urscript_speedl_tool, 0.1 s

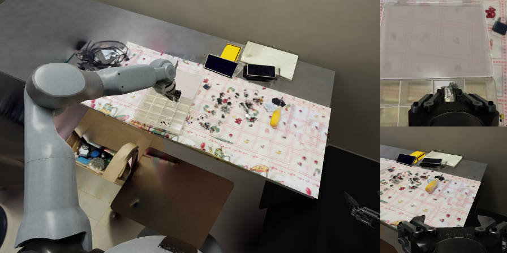R 508 645 109, -3 58 82, 100 1 3, 101. L -76 854 577, 8 97 25, 95 0 -32, 17. Camera 879, 0 89 45, 100 0 0

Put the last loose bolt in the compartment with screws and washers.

speedl(in_tool([0.000, 0.000, 0.000, 0.00, 0.00, 0.00]), a=5) # right
rq_move(0) # right
speedl(in_tool([0.036, 0.005, -0.099, 0.00, 0.00, 0.00]), a=5) # left
rq_move(194) # left
